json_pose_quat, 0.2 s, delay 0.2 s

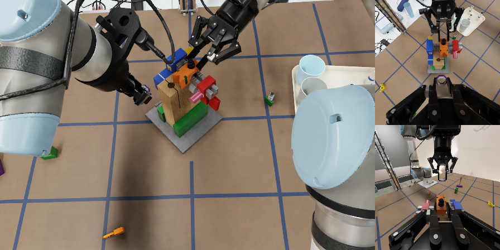R 575 -26 275, -62 68 -38, 74 67 -1, 28. L 486 94 300, 23 -25 -94, -75 -67 0, 31. Camera 170 -22 809, 41 3 -91, -2 -100 -4
{"right": {"position": [0.575, -0.026, 0.275], "rotation": [0.509, -0.340, -0.759, -0.221], "gripper": 0.028}, "left": {"position": [0.486, 0.094, 0.300], "rotation": [0.071, 0.899, -0.403, 0.159], "gripper": 0.031}}

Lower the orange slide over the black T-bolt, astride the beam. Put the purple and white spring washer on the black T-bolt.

{"right": {"position": [0.575, -0.027, 0.267], "rotation": [0.511, -0.341, -0.758, -0.220], "gripper": 0.000}, "left": {"rotation": [0.071, 0.899, -0.402, 0.159], "gripper": 0.000}}
